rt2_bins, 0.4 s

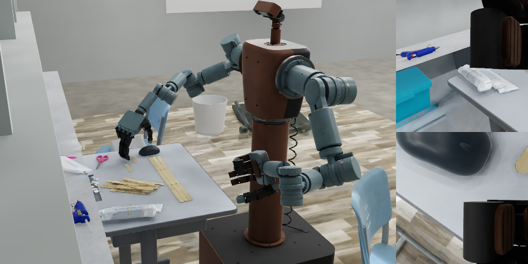R 515 -292 54, -43 -28 -86, -89 -5 46, 116, tips -78 -52 121, -111 -182 109, -86 -194 105, -14 -82 63, 5 -92 53. L 358 419 150, 94 -1 -33, -1 -100 0, 147, tips -81 47 121, -118 210 87, -92 222 82, -12 82 61, 8 92 53. Camera 938 1682 849, -32 -88 -34, -94 34 0

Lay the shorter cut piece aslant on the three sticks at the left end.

0 113 154 131 111 116 90 98 129 123 126 136 141 134 135 141 134 128 128 128 128 128 128 128 128 128 128 128 128 1 128 128 128 128 128 128 128 128 128 128 128 128 128 128 128
